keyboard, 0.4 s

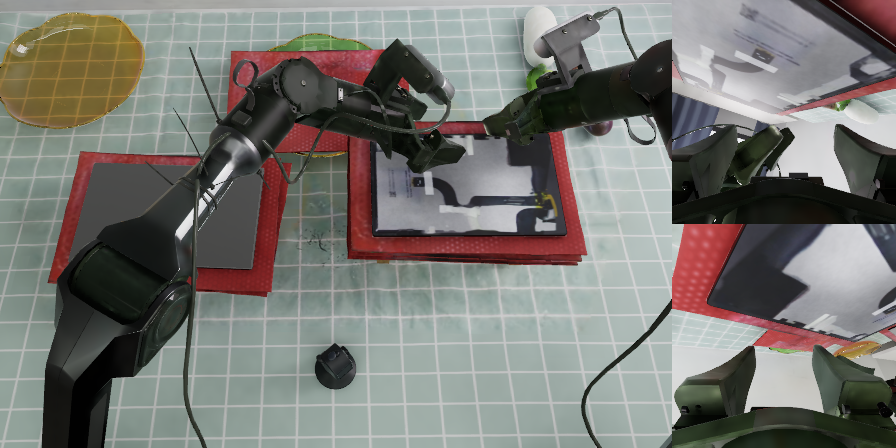R 208 640 476, -51 76 39, -76 -19 -62, 54. L 112 629 442, 79 59 18, -39 26 88, 86. Camera 813, -2 89 45, 100 2 0

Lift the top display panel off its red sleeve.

R> a1 r1 j1 L> d21 f17 w6 i4 e8 l2 z4
